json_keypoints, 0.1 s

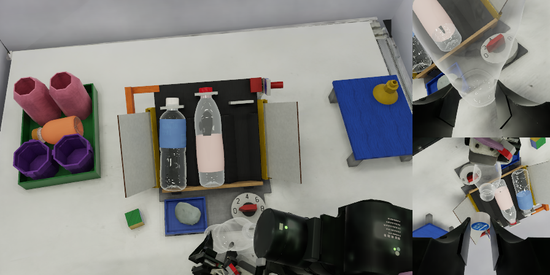R 114 -68 278, 14 27 -95, 36 88 31, 29. L 145 13 72, 88 -45 -16, -47 -80 -36, 51. Camera 5 46 888, 43 -3 -90, -10 -99 -2
{"right": {"points": [97.6, -101.3, 392.1, 105.6, -90.1, 270.4, 123.3, -46.6, 285.6]}, "left": {"points": [39.7, 66.3, 91.7, 128.4, -16.0, 59.4, 162.2, 41.4, 85.1]}}

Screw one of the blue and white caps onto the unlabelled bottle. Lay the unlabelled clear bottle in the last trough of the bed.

{"right": {"points": [103.1, -82.9, 367.0, 117.5, -56.9, 250.3, 123.2, -38.9, 256.7]}, "left": {"points": [39.7, 66.4, 91.8, 138.0, 0.5, 66.8, 152.6, 25.2, 77.8]}}
